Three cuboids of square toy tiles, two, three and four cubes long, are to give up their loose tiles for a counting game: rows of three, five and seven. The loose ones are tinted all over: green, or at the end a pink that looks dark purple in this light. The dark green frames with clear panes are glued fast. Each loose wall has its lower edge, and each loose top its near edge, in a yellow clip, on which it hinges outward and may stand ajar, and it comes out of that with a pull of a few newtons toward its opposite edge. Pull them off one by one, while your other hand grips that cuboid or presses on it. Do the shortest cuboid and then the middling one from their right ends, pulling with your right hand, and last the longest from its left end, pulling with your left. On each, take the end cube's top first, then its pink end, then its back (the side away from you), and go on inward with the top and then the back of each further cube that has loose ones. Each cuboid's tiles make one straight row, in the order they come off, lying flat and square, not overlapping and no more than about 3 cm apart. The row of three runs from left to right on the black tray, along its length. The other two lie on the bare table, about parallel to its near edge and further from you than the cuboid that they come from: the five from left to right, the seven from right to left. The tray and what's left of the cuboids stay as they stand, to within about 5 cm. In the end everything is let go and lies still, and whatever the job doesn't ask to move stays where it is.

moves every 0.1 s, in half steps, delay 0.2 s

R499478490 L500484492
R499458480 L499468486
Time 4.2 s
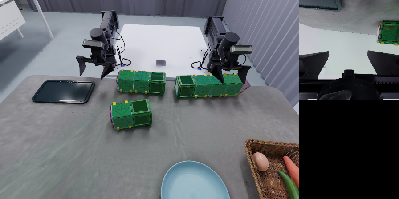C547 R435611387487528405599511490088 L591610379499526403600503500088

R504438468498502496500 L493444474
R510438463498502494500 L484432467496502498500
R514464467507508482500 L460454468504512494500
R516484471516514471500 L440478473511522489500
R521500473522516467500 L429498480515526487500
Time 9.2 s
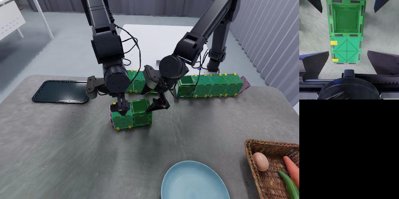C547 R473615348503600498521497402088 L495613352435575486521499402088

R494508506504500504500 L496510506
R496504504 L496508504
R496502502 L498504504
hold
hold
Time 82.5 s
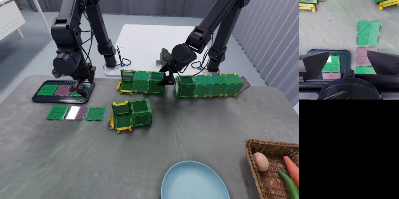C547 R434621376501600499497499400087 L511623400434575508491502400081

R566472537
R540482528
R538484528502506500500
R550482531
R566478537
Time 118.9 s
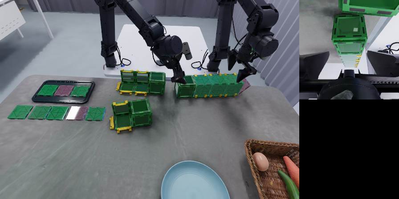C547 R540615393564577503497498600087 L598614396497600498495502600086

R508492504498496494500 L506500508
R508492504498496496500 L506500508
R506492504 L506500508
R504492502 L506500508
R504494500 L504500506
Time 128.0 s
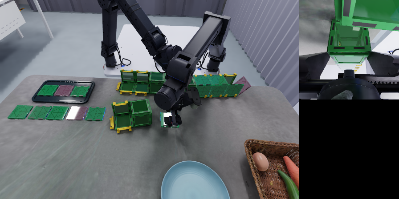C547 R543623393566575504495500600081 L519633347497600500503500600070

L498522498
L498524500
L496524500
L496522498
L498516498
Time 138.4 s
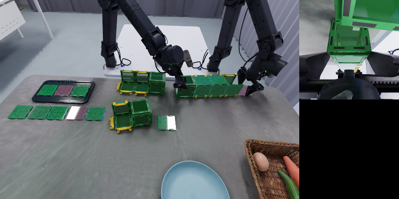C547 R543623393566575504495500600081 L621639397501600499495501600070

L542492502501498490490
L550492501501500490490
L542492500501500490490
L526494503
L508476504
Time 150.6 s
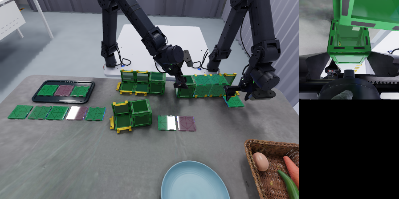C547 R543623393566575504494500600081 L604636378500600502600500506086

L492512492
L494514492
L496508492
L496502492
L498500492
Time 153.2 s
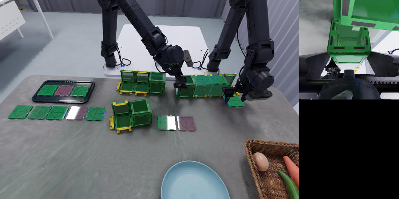C547 R543623393566575504494500600081 L602638377500600496600501506071

R498502506 L504494456494498500490
R501502510 L504494464
R501502512504494500490 L504492470494500498490
R501502514504494500490 L499482476494496498490
R501500514504494500490 L493472478494492498490
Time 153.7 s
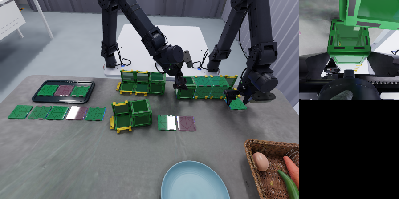C547 R543623391566575501497501600081 L602638372499600494600501507071

R502500508 L481480485500478500490
R502500504 L471492488504466500490
R502500504 L467500484506458500490
L467502484506456500490
L469502484506454500490
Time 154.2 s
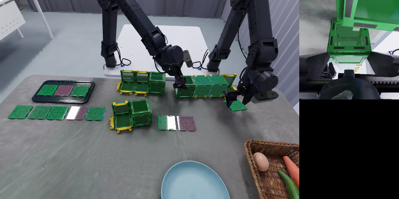C547 R543623393566575504495500600081 L598634366499600490599503517071

L467502484506454500490
L469502484506454500490
L469502484506454500490
L471502484506454498490
L469502484506454498490
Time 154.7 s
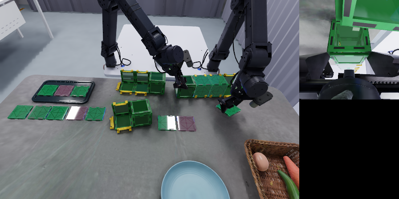C547 R543623393566575504494500600081 L587633361500600494586503551071

L471502486506454498490
L471502486504454500490
L471504486504454498490
L471504486506456500490
L471504486506456500490
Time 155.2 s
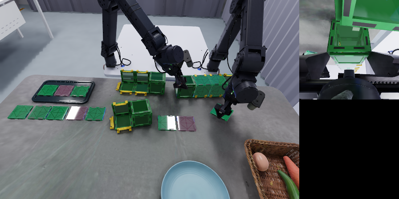C547 R543623393566575504494500600081 L578633355500600496564503577071

L471504486506454500490
L467504486506454500490
L467504488506456500490
L469504488506456500490
L471506488506456500490
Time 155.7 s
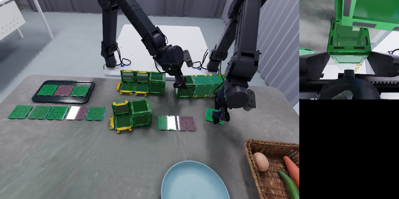C547 R543623393566575504494500600081 L569633350499600497535503594071

L486508495506470498490
L490514499506474498490
L492518498506474498490
L492516500504478498490
L498518502504488498490
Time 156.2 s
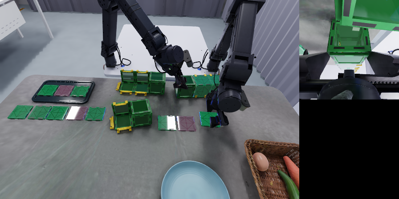C547 R543623393566575504494500600081 L563633346497600498509502600071

L502520502504496498490
L504524502
L504522504
L504522504
L504520504
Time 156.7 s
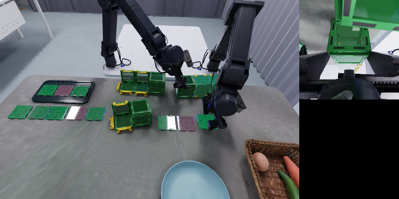C547 R543623393566575504494500600081 L561636345496600499503502600071

L504516506
L506512506
L506508506
L506508506
L506508508
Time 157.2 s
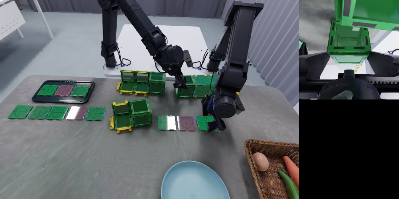C547 R543623393566575504494500600081 L560638345496600499503502600071

L506508508
L506506506
L506504504
L504502502
hold
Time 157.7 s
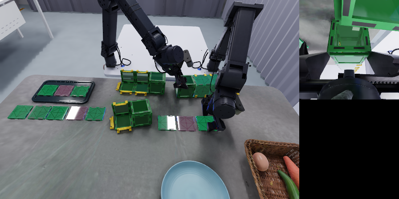C547 R543623393566575504494500600081 L561639345497600500502500600071

hold
hold
hold
L500500500498500500518
L500500500500500500518
L500500500500500500514
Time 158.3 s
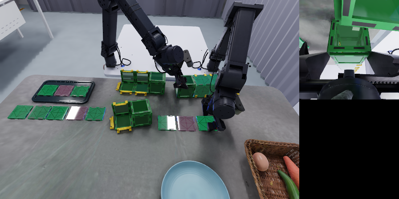C547 R543623393566575504494500600081 L561639346498600500502500600071

hold
hold
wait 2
L500480502
L502460504
L512434531498498500500
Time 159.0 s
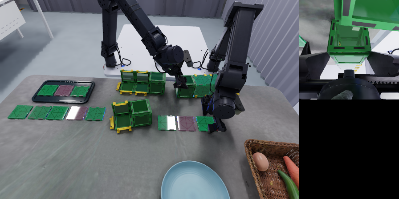C547 R543623393566575504494500600081 L561639346498600500502500600086

L521420557
L530414577500496498500
L532418580502494498500
L537426586502494500500
L539432590
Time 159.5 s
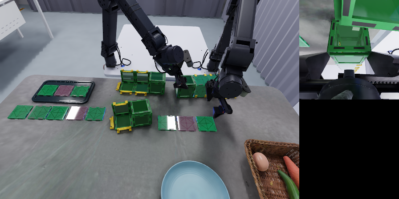C547 R543623393566575504494500600081 L565623356498600499501501600086

L535460586502496500500
L528484581502496500500
L528498575
L518498543
L518496543500496500500
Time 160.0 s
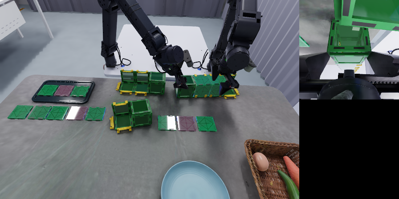C547 R543623393566575504494500600081 L573613376499600500498500600086

L521498555
L523496563498496502500
L518498545
L514504533
L510510530500498502500
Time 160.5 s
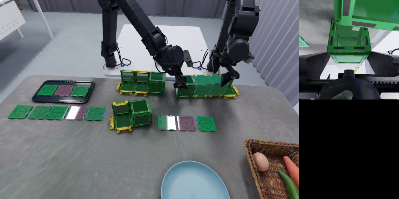C547 R543623393566575504494500600081 L578613389499600500495500600086

L507510528
L505508520
L503504512
L500506504
L498510500
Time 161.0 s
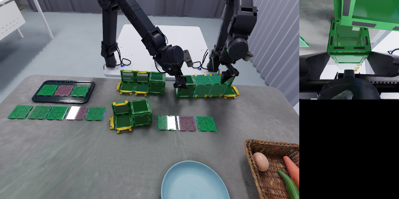C547 R543623393566575504494500600081 L580615395499600501493499600086

L496512498
L496512498
L496512498
L496508498
L496502498
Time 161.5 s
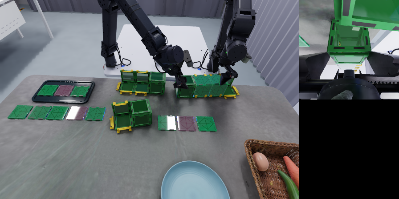C547 R543623393566575504494500600081 L581618396499600500493500600086

L496498498
hold
hold
hold
hold
hold
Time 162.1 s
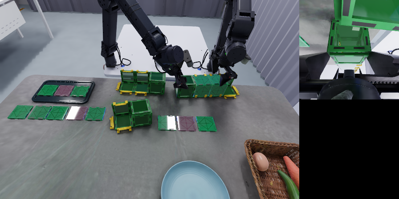C547 R543623393566575504494500600081 L581619396499600500493500600086

hold
hold
L500500500500500500463
L500500500500500500463
L500500500500500500476
L500500500500500500480
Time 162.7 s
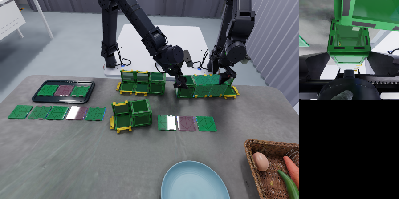C547 R543623393566575504494500600081 L580619396498600500493500600074

L500500500500500500480
L500500500500500500480
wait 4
L500498496492500498490
L502494492482500499490
L501492480482498499490
L502494470486498499490
L504494460490498499490
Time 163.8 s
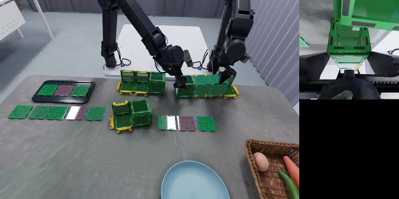C547 R543623393566575504494499600081 L580619396498600494494505600070

L503494450492498498490
L504492454492498498490
R503500510 L504490462490498499490
R503500514500492498490 L504476462488500499490
R503498514502492498490 L504462460490500499490
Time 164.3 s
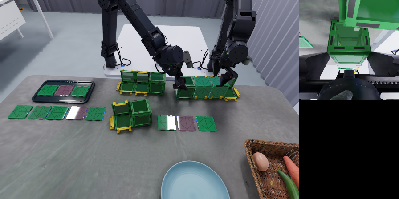C547 R543623391566575502498500600081 L580619392498600495493505600070

R503500514502492498490 L502462434490502499490
R499506518504494502490 L497470410490504501490
R501502512 L498482416496504500490
R500500494 L501504434506504500490
R500500492 L502518432506504500490
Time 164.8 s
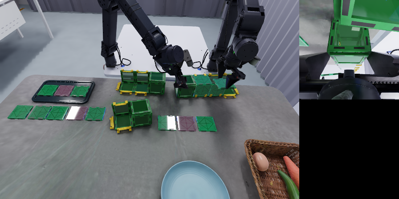C547 R543623394566575505492500600081 L580612379499600491495509599070

R500500492 L501524434506506500490
R500500492 L501534438504504500490
R500500494 L501544440504504500490
R500500494 L501550442
R498500494 L501550440502504500490
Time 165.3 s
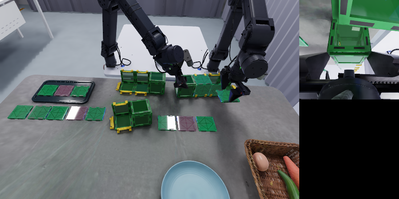C547 R543623394566575505493500600081 L580617364498600495498505600070

R498500494 L501550440502504500490
R500500494 L503548444504504500490
R498500494 L502532464
R498500494 L503530476
R498500496 L503532480
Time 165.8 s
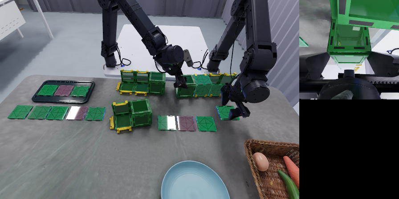C547 R544623394566575505494499600081 L580628351498600498501502600070

L503536478
R500500496 L503530480502502498490
L503520486
L504520494
L504520498
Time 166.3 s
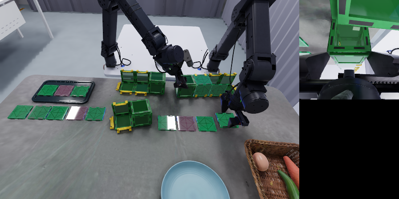C547 R544623394566575505494499600081 L580633346498600499502501600070

L504524498
L504524498
L504524498
L504520498
L504514500
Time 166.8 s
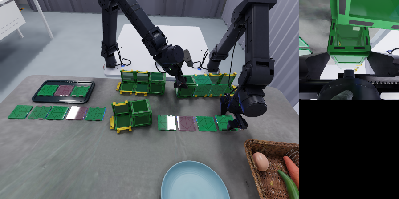C547 R544623394566575505494499600081 L580637345498600499502501600070

L504510502
L504508502
L504508502
L504508502
L504506500
L504504500
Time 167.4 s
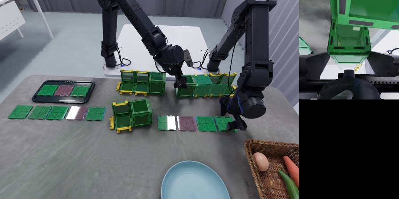C547 R544623394566575505494499600081 L580638345498600499502501600070

hold
hold
hold
hold
hold
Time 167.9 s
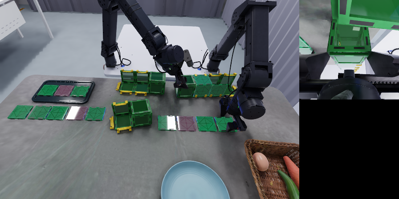C547 R543623394566575504494499600081 L580639345499600500502500600070

L500500500500500500518
L500500500500500500518
L500500500500500500514
hold
hold
hold
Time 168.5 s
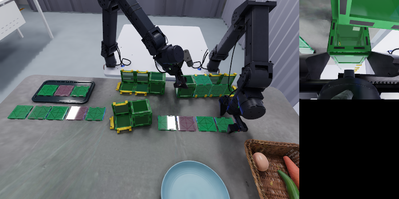C547 R543623394566575504494499600081 L580639345499600500502501600086

hold
L500482504
L500464508
L503452522500516500500
L506450534500532500500
L508456546502542500500
L509460550502544500500
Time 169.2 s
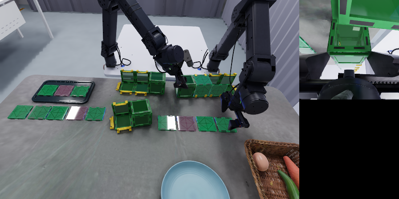C547 R543623394566575504494499600081 L580633347499600499508501600086

L507460550500544500500
L507460548500546500500
L507460548500546500500
L509460548500544500500
L509460550500544500500
